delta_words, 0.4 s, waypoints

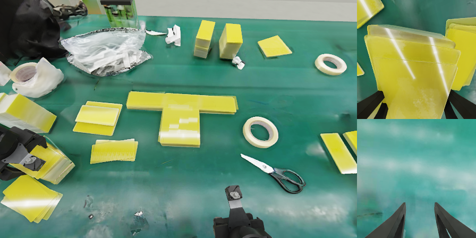R 131 476 -25, -3 94 34, 99 -1 14, 41. L -392 450 121, 1 100 -1, -38 0 -93, 70. Base. Camera 525, 2 87 49, 100 -2 0

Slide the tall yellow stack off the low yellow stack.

R right 0 open 1 L right 2 down 2 away 11 tipaway 0 close 20 B500500500
